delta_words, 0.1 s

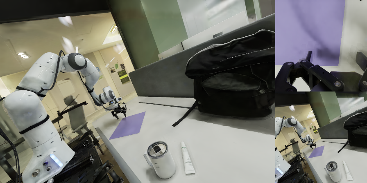R -335 398 1032, 4 100 -1, -97 5 22, 88. Camera 419, -8 19 98, 92 38 0

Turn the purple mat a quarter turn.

R left 1 down 12 away 6 tipright 1 open 1
